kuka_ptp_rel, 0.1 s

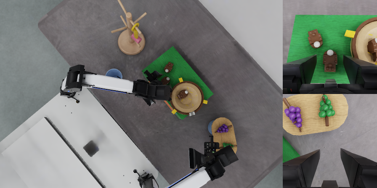R joints -12 88 84 -70 0 -150, 321 -371 182, 24 -6 -97, -65 -75 -12, 43. L joints -48 112 94 -42 -30 142, 389 4 145, 63 -1 -77, -2 -100 -1, 54. Camera 176 -70 1286, 7 9 -99, 75 -66 0

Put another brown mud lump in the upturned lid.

R: GRIP(41.6)
L: PTP_REL {A1 0.00, A2 -0.13, A3 -0.17, A4 0.06, A5 0.00, A6 0.00}
L: GRIP(54.4)
